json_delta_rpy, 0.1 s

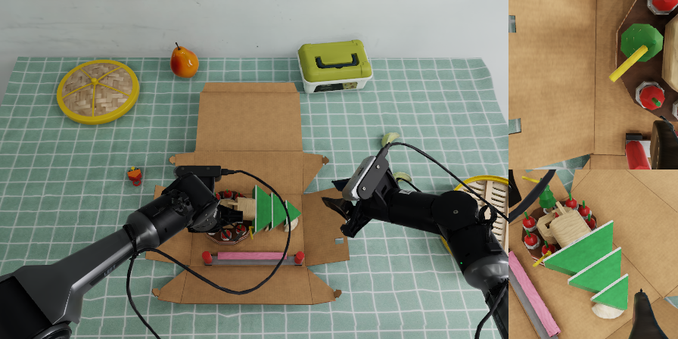R 301 -154 196, 46 64 -62, 81 -59 -1, 35. L 279 88 107, 20 0 -98, -2 -100 0, 9. Camera 0 -3 851, 47 0 -88, 0 -100 0

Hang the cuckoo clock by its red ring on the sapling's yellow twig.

{"left": {"position": {"x": 1.8, "y": 1.2, "z": 0.4}, "rotation": {"roll": 0.0, "pitch": -0.4, "yaw": 0.1}}}
